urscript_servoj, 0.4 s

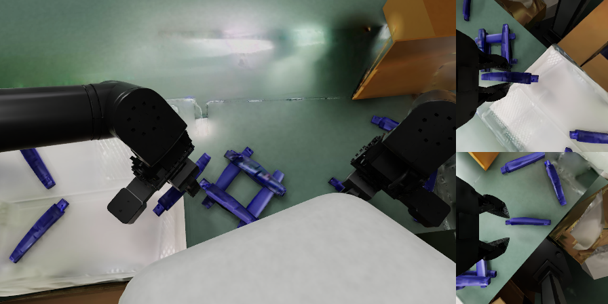R joints -63 -66 84 -119 65 -70 47, 267 -264 68, 1 1 -100, -64 77 0, 56. L joints 82 150 58 -105 -46 -48 -41, 328 97 87, 0 0 -100, 73 68 0, 31. Camera 144 21 869, 30 -4 -95, -13 -99 0
servoj([-1.0935, -1.1473, 1.4610, -2.0690, 1.1430, -1.2143, 0.8136]) # right
rq_move(100) # right
servoj([1.4284, 2.6216, 1.0150, -1.8253, -0.8013, -0.8424, -0.7236]) # left
rq_move(170) # left

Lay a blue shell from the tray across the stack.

servoj([-1.0693, -1.2438, 1.4478, -2.1192, 1.2404, -1.2143, 0.7082]) # right
servoj([1.4423, 2.7803, 1.0415, -1.7135, -0.6984, -0.8135, -0.7683]) # left
rq_move(255) # left
